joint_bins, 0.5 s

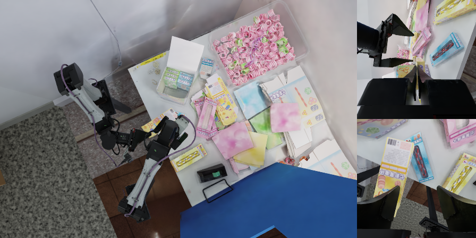R joints 45 107 102 -57 3 15, 300 -5 181, 36 28 -89, 51 -86 -7, 86. L joints -81 76 32 24 -50 56, 197 17 184, 85 -48 -22, -34 -18 -93, 2. Camera 339 -25 1284, 2 6 -100, 94 -33 0

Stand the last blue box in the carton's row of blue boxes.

122 120 74 192 114 79 255 142 60 144 36 157 80 0
